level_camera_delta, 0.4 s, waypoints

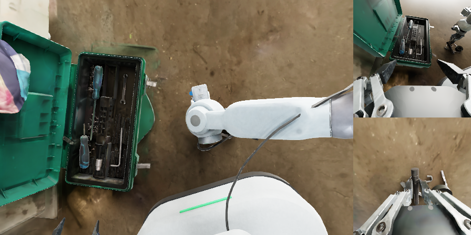R -9 821 -9, 0 100 0, 98 0 20, 18. L -353 555 -295, 0 64 76, 100 0 1, 101. Camera 849, -15 99 -2, 99 15 0

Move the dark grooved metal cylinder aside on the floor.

R464471507493500498486 L500500500
